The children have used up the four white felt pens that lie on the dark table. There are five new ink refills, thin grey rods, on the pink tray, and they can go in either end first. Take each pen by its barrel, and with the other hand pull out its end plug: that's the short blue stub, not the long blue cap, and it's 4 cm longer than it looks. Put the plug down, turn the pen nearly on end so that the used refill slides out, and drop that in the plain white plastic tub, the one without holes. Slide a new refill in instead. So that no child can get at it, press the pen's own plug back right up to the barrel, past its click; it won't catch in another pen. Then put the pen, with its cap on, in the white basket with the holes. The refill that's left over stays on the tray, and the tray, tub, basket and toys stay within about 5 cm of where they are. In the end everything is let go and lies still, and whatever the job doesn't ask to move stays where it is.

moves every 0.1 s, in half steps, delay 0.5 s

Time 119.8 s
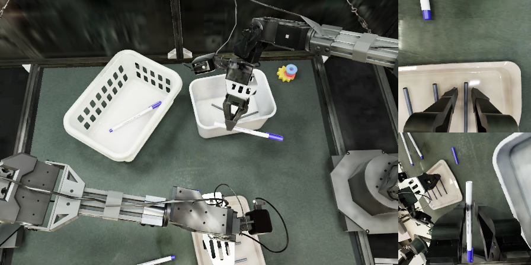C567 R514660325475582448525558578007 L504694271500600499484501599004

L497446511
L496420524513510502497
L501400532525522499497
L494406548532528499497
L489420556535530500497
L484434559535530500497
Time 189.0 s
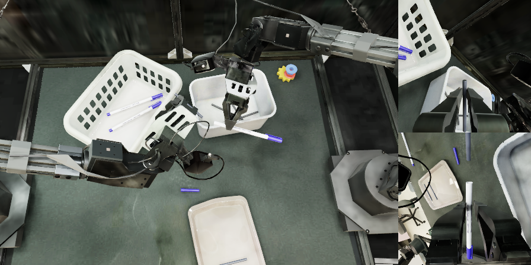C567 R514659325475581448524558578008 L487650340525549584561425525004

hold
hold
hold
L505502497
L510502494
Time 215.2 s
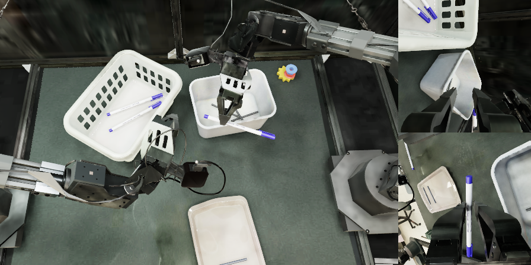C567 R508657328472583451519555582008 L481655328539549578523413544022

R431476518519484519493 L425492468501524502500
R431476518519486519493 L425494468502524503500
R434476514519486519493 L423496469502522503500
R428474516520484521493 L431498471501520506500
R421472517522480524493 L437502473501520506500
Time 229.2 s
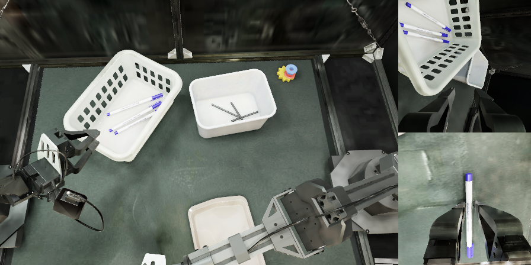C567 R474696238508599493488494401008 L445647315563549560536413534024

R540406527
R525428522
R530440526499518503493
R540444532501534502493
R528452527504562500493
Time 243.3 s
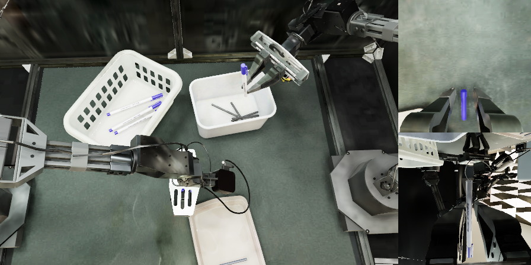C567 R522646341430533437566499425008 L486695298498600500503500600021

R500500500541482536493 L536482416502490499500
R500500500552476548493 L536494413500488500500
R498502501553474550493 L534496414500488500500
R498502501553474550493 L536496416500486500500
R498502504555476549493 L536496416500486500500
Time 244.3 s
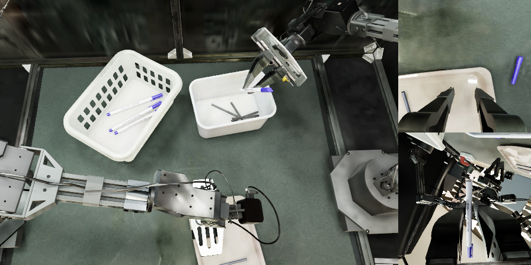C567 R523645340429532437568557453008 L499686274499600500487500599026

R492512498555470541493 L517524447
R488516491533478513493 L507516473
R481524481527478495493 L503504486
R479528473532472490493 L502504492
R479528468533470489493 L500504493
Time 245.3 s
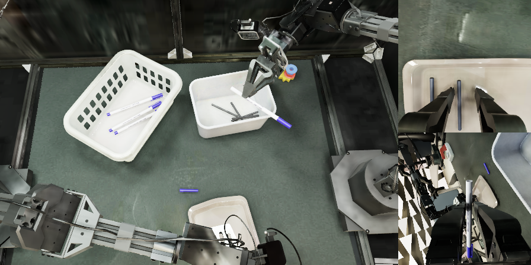C567 R521650337440546434534589531008 L509693254499600500479500598026

R482512483525480494493 L494496494
R483508487521482497493 L494496494
R485506490521484497493 L496494493
R486506488521484497493 L497494495
R483506487520486498493 L497494495
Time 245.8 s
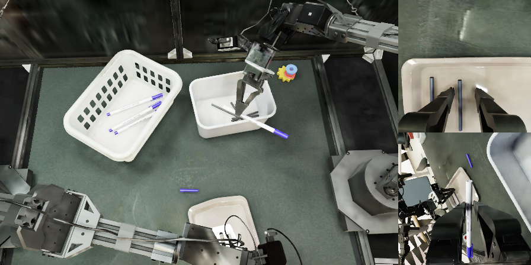C567 R518656330460567438533574558008 L509694254500600500479500598026

R486500492514490501493 L498494497
R487500494514490501493 L500494496
R485502495513488499493 L500496496
R483502491516488500493 L501496497
R486502492512490500493 L504496500
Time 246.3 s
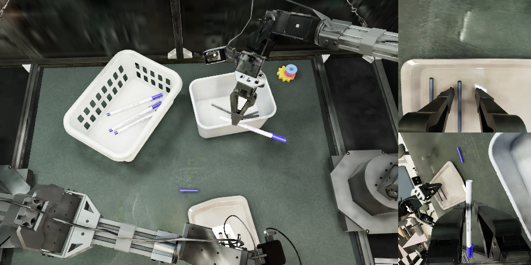C567 R517659326470576442530565570008 L509694254499600500477500597026

R487500498508494502493 L504494502
R489496502504496502493 L504496502
R490496503 L504494502
R490496503 L504496502
R490498503 L504496502
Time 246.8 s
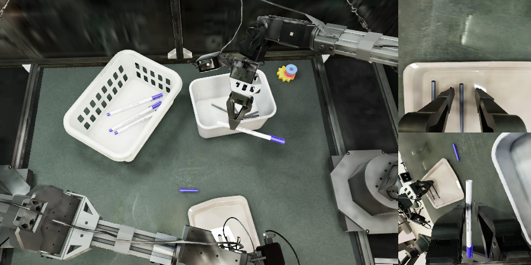C567 R516660324475581446527559576008 L508694254499600500478500598026

R493498500 L503496501
R495502499 L503496501
R497502499 L503496501
L503496501
L503496501
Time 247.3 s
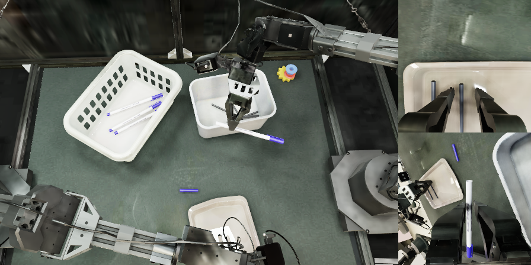C567 R515659325475581447526558577008 L508694254499600500478500598026

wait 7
L500506500
L500512500
L499510503
L497508502
L495508503
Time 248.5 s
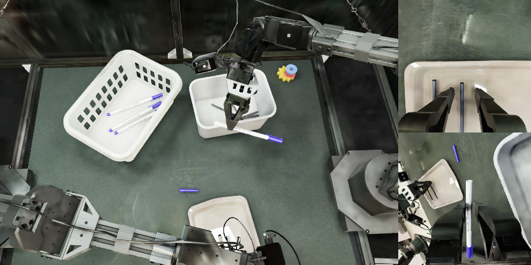C567 R515659325475581447525558578008 L508694253499600500478500598026

L494508501
L493508504502498503474
L493508504502498503474
L495508503502500503487
L494508501
L497508502
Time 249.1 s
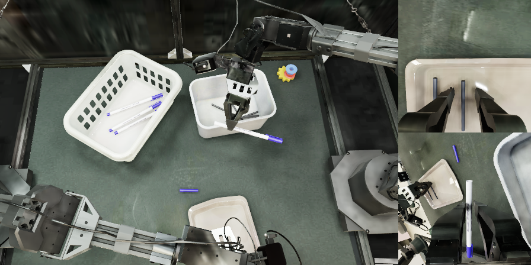C567 R515659325475581447525558578008 L509694253501600500478501598026

L497508499
L497482502
L497454502
L493422523510508501497
L494402544520518502497
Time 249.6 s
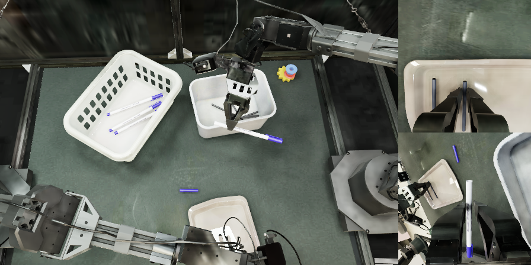C567 R515659325475581448525558578008 L509694254500600500478500598004

L491406562526524501497
L486424569526526501497
L487448559522520501497
L484460566523518503497
L480462575525520503497
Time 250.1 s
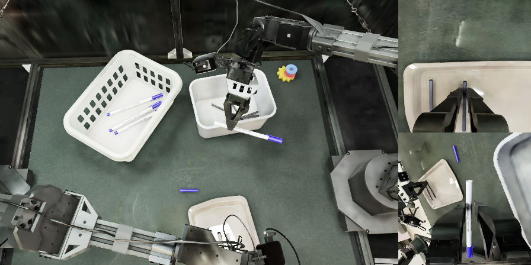C567 R515659325475581448525558578008 L506686257496600506482493598004

L482466567521520504497
L483464569523520503497
L480464575525520503497
L484468566523518503497
L481468570523520503497
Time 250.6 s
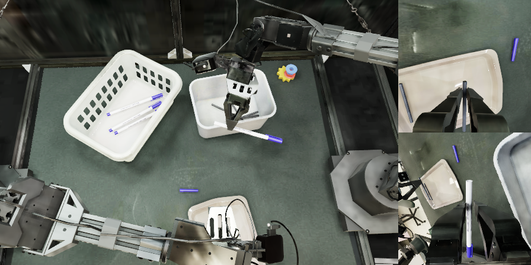C567 R515659325475581448525558578008 L502675272495596527502473596004

L480466575525522503497
L483468569523518503497
L481468570524518504497
L479468573526522505497
L482470567524518504497
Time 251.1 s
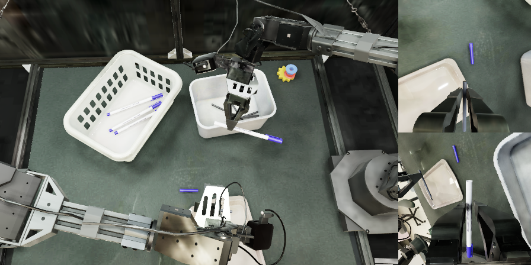C567 R515659325475581448525558578008 L498670285497591542516459590004

L481470570524520504497
L478470576525522506497
L481472565522518505497
L480470568524518504497
L479470573526522505497
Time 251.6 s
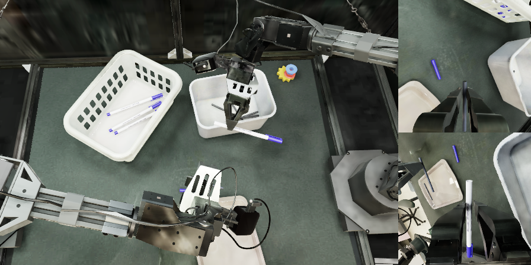C567 R515659325475581448525558578008 L494664299501582557531445578004

L481476565524520504497
L481474570524520504497
L479474573526522505497
L481476565522518505497
L480476568525518506497
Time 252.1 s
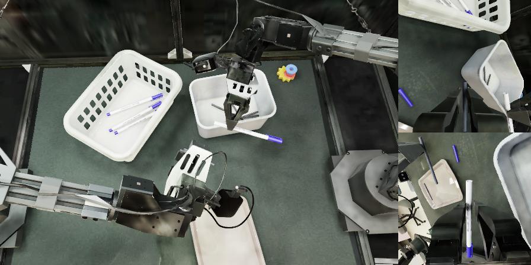C567 R515659325475581448525558578008 L489658314508571570545435561004

L480478568526520508497
L482478562523520507497
L494484555518514506497
L505490546512510504497
L508496540509506504497
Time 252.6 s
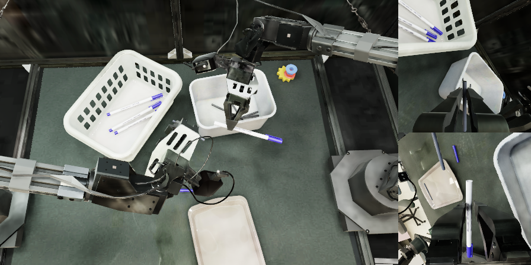C567 R515659325475581448525558578008 L485651329518557580556427540004

L507498531507504503497
L509504515
L514510503
L517514497
L519514493
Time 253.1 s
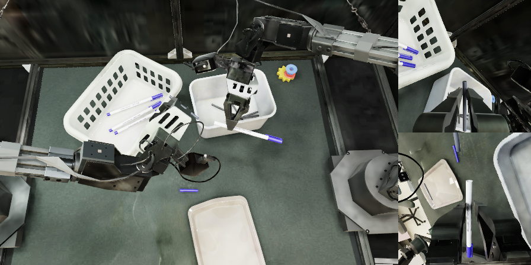C567 R515659325475581448525558578008 L484648339524549584560425527004

L522516489
L522516489
L517514490
L513514490
L509510492
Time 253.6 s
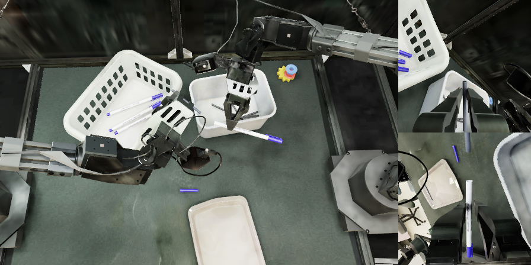C567 R515659325475581448525558578008 L486648341525548584560424526004

L508512493
L507508496
L503504498
hold
hold
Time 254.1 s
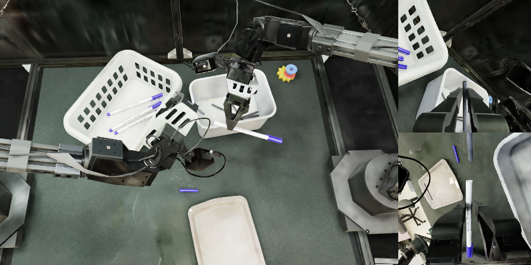C567 R515659325475581448525558578008 L488649340524548584560425526004

hold
L507502496
L509502492
L513504490
L514504489
L508502493
L508504493
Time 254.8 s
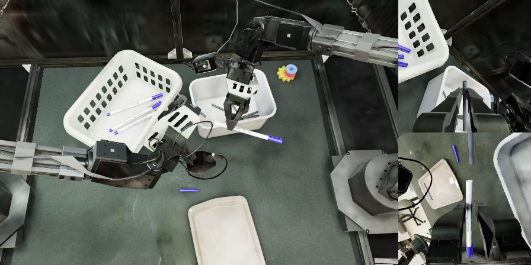C567 R515659325475581448525558578008 L489650340524548584561425525004

L509502492
L509502495
L505500497
L502502499
hold
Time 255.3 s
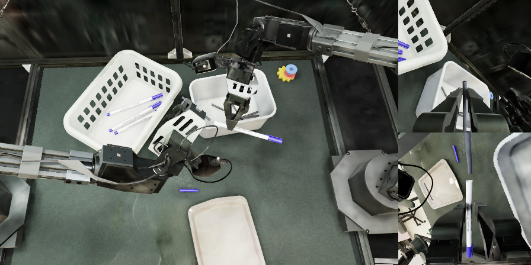C567 R515659325475581448525558578008 L491650338524548584561425525004

hold
hold
L501500497
L501498497
L502498496
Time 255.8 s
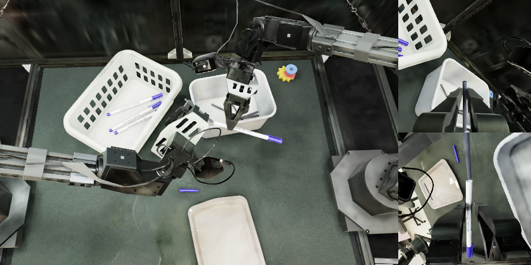C567 R515659325475581448525558578008 L492651337524548584561425525004

hold
L505500497
L505500497
L507500496
L509498495
L505496497
L502496496499500498497
L502496496499498494497
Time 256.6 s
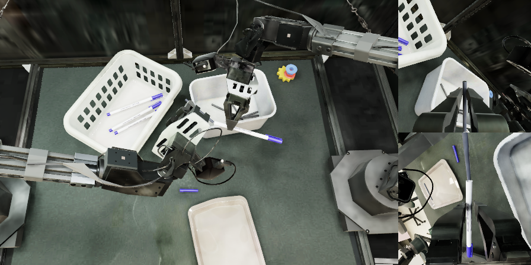C567 R515659325475581448525558578008 L493650337524548584561425525004

L503496498498498492497
L502498499498496489497
L501498497496494486497
L500502496495492480497
L499506494493490476497
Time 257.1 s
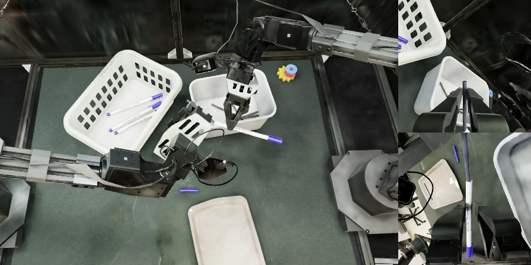C567 R515659325475581448525558578008 L494651336524549584561425526004

L498512492492488472497
L499514491492486467497
L501514490492488467497
L504512491494488471497
L505510492495492477497
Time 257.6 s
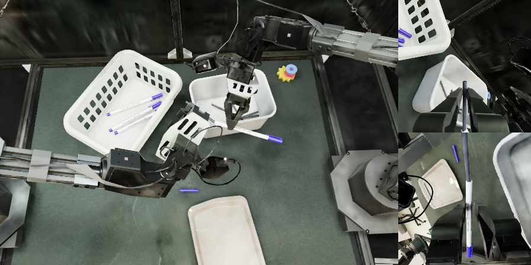C567 R515659325475581448525558578008 L493652336523550584549420534004

L505508492498492480497
L506508491496492481497
L506508491496492481497
L506504494497496488497
L503500498500498493497
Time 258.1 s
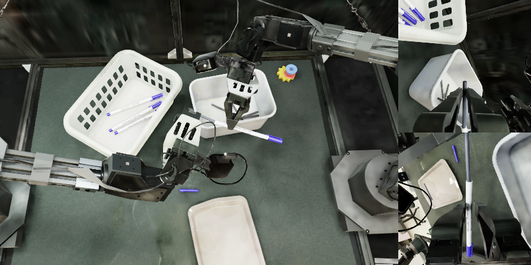C567 R515659325475581448525558578008 L493656334525550583528414543004

hold
hold
hold
hold
L517500497
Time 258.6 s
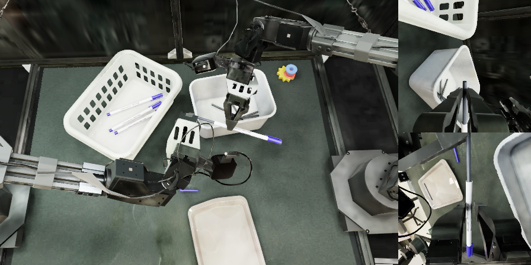C567 R515659324475581448525558578008 L494658333526549583517413546004

L532500490
L544498488500502500497
L546500487
L541500487
L537498487
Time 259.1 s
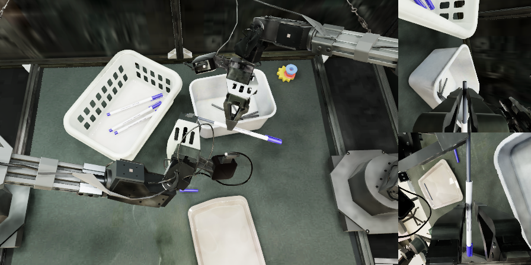C567 R515659324475581448525558578008 L495658332527549583516413546004

L521498492
L508498498
L502498499499500503517
L502496499501500502517
L502500499499502503512
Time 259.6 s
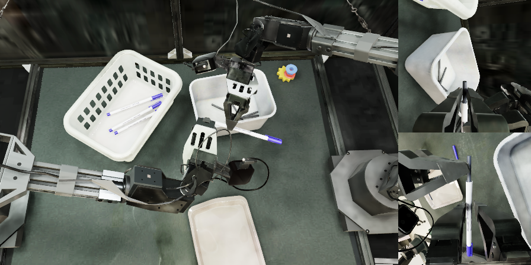C567 R515659325475581448525558578008 L504658329528549583517413546004

hold
hold
hold
L501496502
L479488489
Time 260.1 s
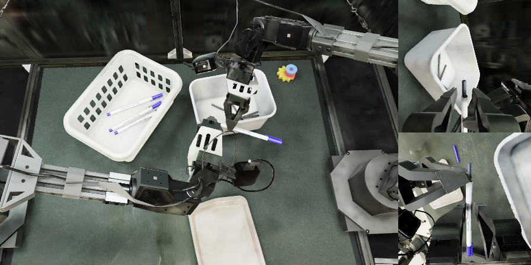C567 R515659324475581447525558578008 L505658329527549583517413546020

L457478479
L440480471484494500500
L433490470471490501500
L444512469461488505500
L456532466457488507500
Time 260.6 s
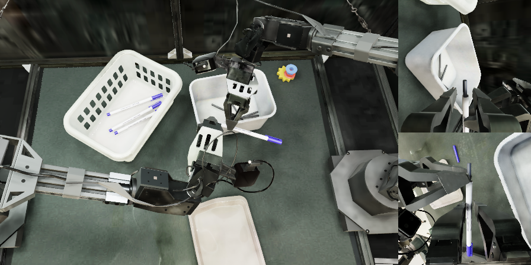C567 R515659324475581447525558578008 L505658329527549583519413546020

L466546462456486508506
L471546464457484507506
L478544464457484507500
L481542465456486505500
L483546464456486505500
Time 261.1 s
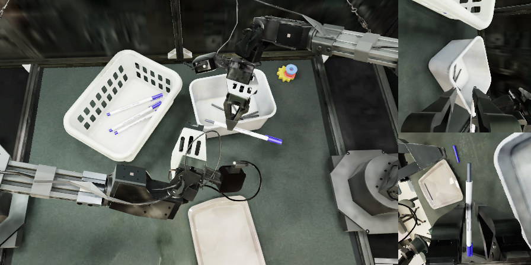C567 R515659324475581447525558578008 L495659320522566572518425563020

L484548463457486507500
L486550462456486508500
L483554461456486508500
L483558464456486508500
L484560463456486508500
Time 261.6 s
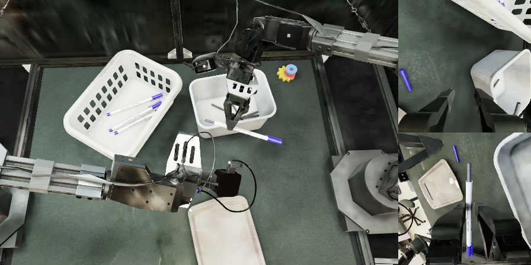C567 R515659325475581447525558578008 L490669311511587549514450585025

L487564471459488509500
L489560481465488507500
L490554487471490506500
L490536495481494504500
L492532498490498503500
